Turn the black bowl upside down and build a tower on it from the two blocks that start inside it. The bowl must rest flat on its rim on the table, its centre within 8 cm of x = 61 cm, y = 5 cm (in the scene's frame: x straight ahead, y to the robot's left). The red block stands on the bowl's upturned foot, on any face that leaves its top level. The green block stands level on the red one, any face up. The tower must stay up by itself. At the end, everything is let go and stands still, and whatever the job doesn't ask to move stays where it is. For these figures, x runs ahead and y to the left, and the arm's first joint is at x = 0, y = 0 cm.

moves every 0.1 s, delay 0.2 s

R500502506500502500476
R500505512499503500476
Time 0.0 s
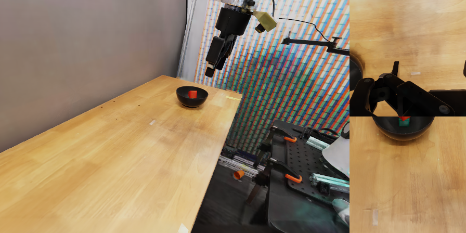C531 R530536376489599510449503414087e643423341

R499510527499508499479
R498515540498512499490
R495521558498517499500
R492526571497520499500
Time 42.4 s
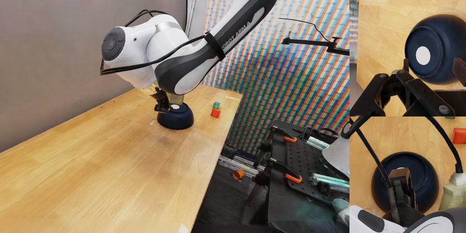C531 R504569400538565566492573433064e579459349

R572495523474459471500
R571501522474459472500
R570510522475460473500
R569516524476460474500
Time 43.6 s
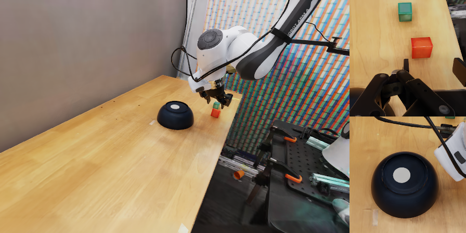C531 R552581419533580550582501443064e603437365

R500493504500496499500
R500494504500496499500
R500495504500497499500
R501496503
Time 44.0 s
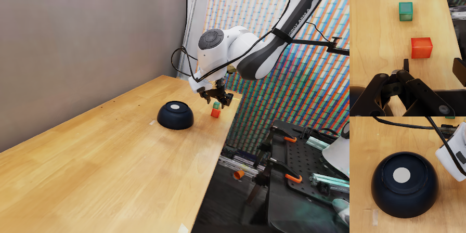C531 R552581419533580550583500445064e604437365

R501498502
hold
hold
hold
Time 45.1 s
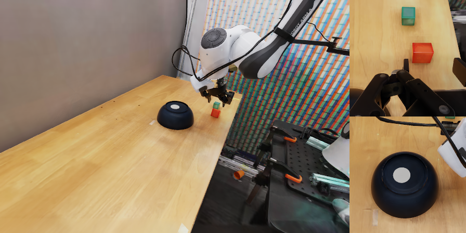C531 R553581421531580551586499448064e604437365

R507543518
R503537516501503502500
R497527512501503502500
R494519509501502502500
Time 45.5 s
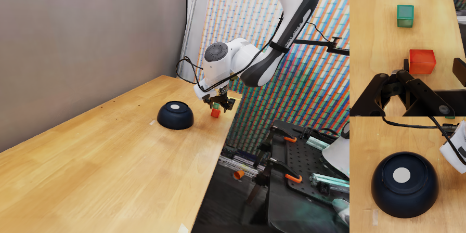C531 R558590426532580551586498449064e601441369

R493512507
R493509505502502502500
R493508504502502501500
R494508503502503501500
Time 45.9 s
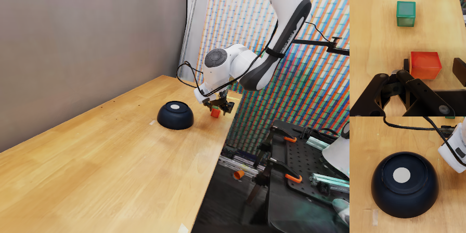C531 R559595428531581550586498449064e598444371

R494508503501503501500
R494508503501503501500
R495507503
R497506502
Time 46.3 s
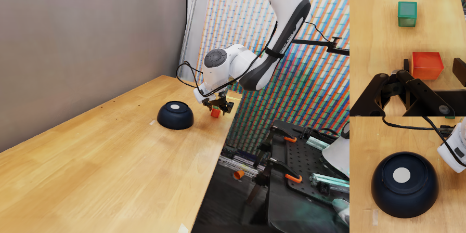C531 R559595428531581550586499449064e598444372

R498503500
hold
hold
R501497499
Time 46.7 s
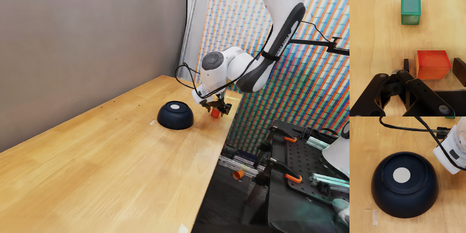C531 R558597429532580550585500447064e596446373

R501498498
R502498498
R502498499
R502497499
R502497500
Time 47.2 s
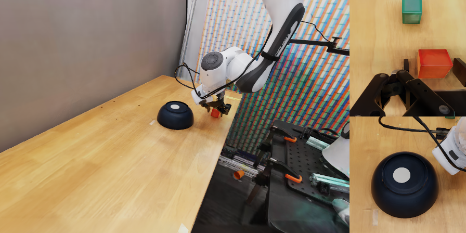C531 R557597429531580550585500447064e596446373

R502497499
R501498499
R501498499
R501498499
R501498499500500500460
R501498499500500500460
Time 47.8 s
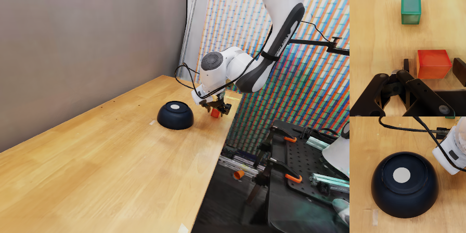C531 R557597429532580550585500447064e596446373

R501499499500499500460
R502499499500499500460
R501495499500499500460
R500491499499499501461
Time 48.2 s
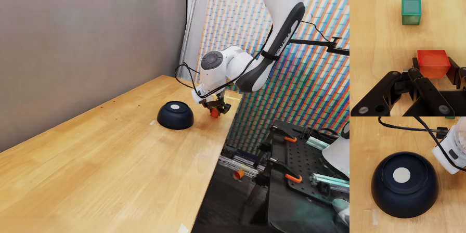C531 R557597429532580550585500447040e596446373

R493479497494499504461
R487469495489499507461
R475459492479499512490
R466452491472498517490
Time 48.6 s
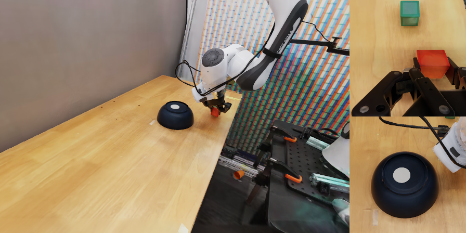C531 R557594428531582548584500446039e599443372

R457452489467498522490
R453457489465497524490
R464472493475497519490
R457482492475496520490
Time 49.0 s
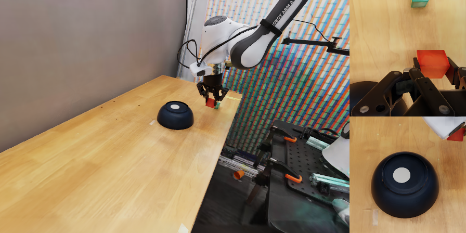C531 R547581424518596521583497444039e610436373

R447488489471497521490
R434492486466497524490
R426495488464498525490
R424501491466498523490
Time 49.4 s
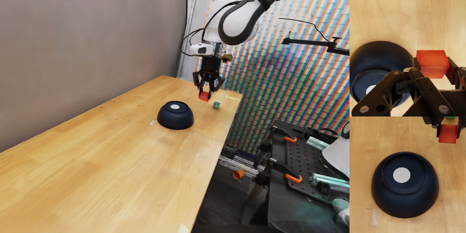C531 R535572418497600491584498445039e616435376

R425506493469499521490
R436510496476499517490
R447512499481499513490
R464511503488499509490
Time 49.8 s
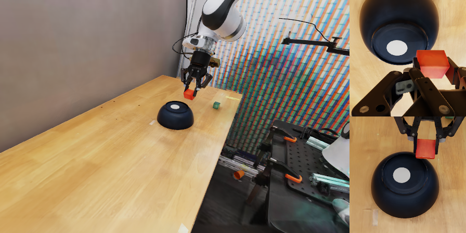C531 R518569412477589460584498446039e615441388

R476508506493499506490
R485505507497500504490
R490504507498500503490
R493503507
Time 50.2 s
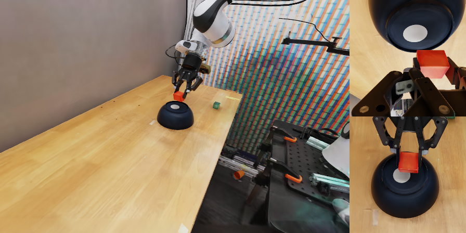C531 R509571411471582450585498447039e613449396

R494504507
R495505507
R497505505
R498504503
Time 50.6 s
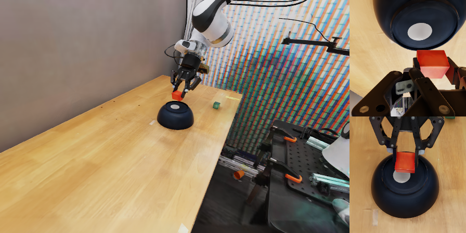C531 R507571411470581450585498447039e613450397

R499502501
hold
hold
hold
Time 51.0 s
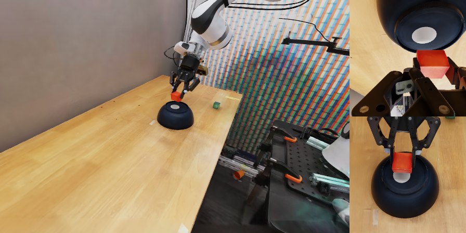C531 R506572413469580449585499447039e612452399

hold
hold
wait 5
R502499500
R502499501
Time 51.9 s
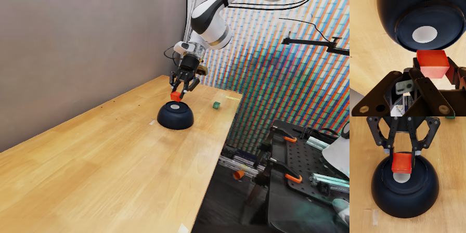C531 R506572413469580449585499447039e612452399

R502500500
R502501500
R503501500
R503501499
R502504499
R501507499
R501513500
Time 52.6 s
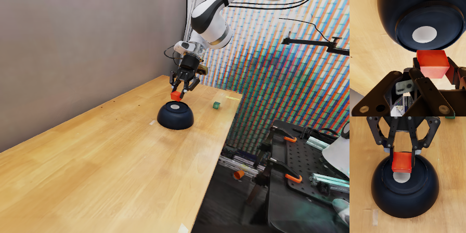C531 R506572413469580449585499447039e612452398

R500519500
R498522501
R495524502
R493521503
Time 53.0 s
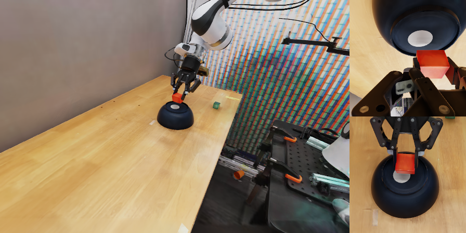C531 R508574412470580449585497447039e612452398

R493518503
R492513504
R492510504
R492508504
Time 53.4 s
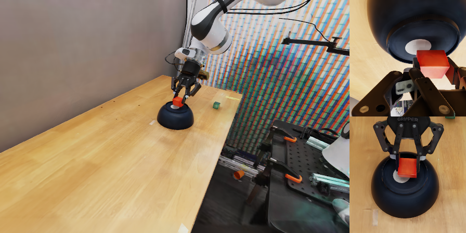C531 R509578412471580448585497447039e611454399

R492508504
R492508504
R492508504
R493507503
R494505502
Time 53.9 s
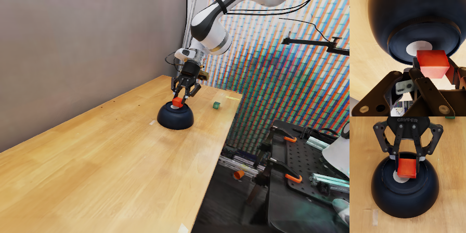C531 R508579412470580449584497447039e611454400

R495502502
R496502501
R498501501
hold
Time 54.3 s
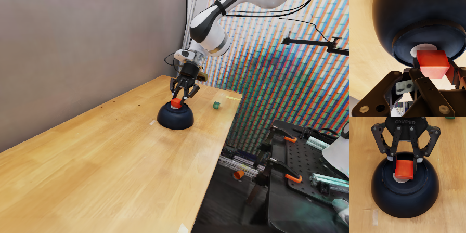C531 R507580412469580449584499446039e610455400

hold
R502501500
R502501500
R502501500
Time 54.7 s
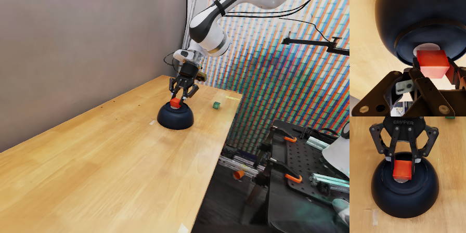C531 R506580413469580449585499447039e610456401

R502501500
R502501500
R502501500
R502501500
R502501500
R502501500
R502501500500500499521
R502501500500500499521
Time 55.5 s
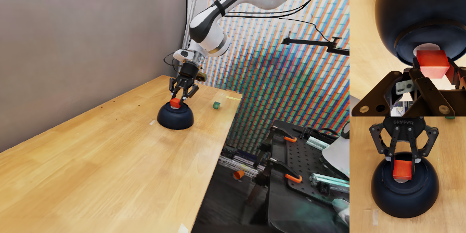C531 R506580413469580449585499447039e610456401

R502501500500500499521
R501499500500500500514
R500493502500501500505
R499488503
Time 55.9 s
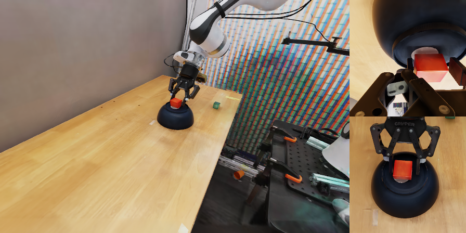C531 R507581412470580449585498447057e610457402

R501480506
R503472508
R513465514504500498500
R523461517506499496500
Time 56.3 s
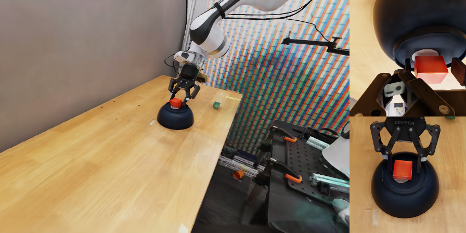C531 R507581414469580449584499446059e611456402

R539464523511499493500
R554470526515499490500
R568479530519499487500
R576486532522499485500
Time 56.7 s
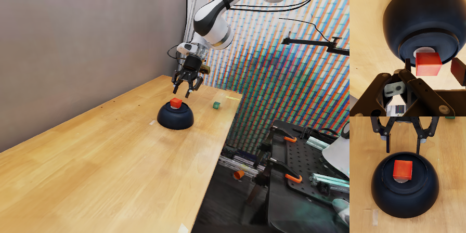C531 R512574422471584455584501446059e614451399

R578494533523500485500
R577500533522500486500
R575507532521500488500
R572512532519500489500
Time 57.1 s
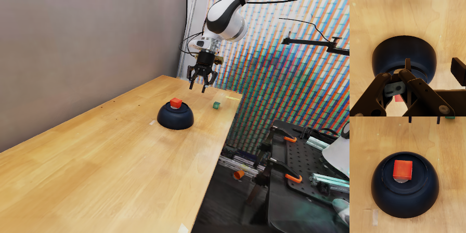C531 R532573434484595473585499448059e619442391

R564512528517501491500
R555510524515501493500
R540505516512501495500
R529500510509500496500
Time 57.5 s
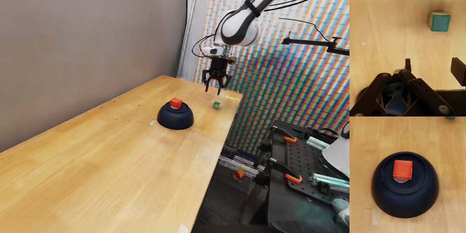C531 R554579445496599491585499448059e621439388

R515494504506500498500
R507490500504500499500
R502489499503501500500
R502489498
